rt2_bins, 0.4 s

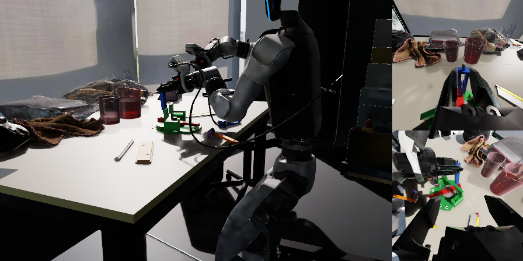R 375 -84 154, 29 77 -57, 93 -35 0, 81. L 409 26 132, 96 -1 -27, -1 -100 3, 18. Camera -254 1065 312, 44 -86 -26, -89 -46 0

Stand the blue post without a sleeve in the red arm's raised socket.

0 127 129 129 128 127 129 0 127 127 125 130 128 128 255
